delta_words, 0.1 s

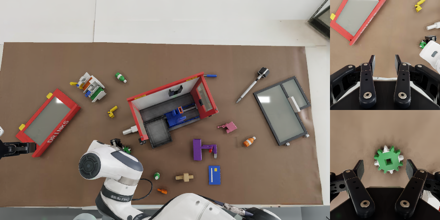R -171 861 -79, 7 100 -1, -32 4 95, 71. L -397 548 -33, 0 100 0, 100 0 6, 40. Camera 890, 2 99 14, 100 -2 0

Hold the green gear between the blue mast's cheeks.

R left 1 down 10 away 5 tipaway 1 tipleft 1 close 1 L tipaway 0 open 1
